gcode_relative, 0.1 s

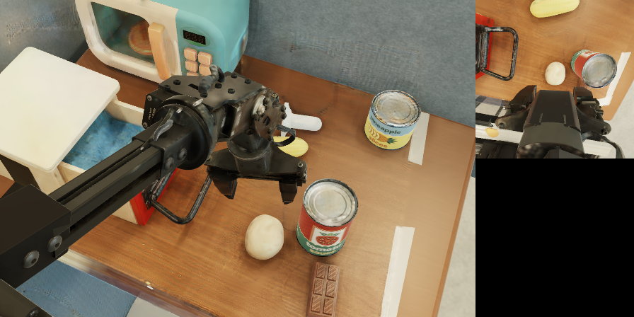R 269 -45 123, 9 -6 -99, 32 -94 9, 49. Camera 8 -147 593, 50 25 -83, 44 -90 0

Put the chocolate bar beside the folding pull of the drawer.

G91 G1 X-4.5 Y-13.7 Z-3.2 A0.3 B0.5 C-0.2 S48.8
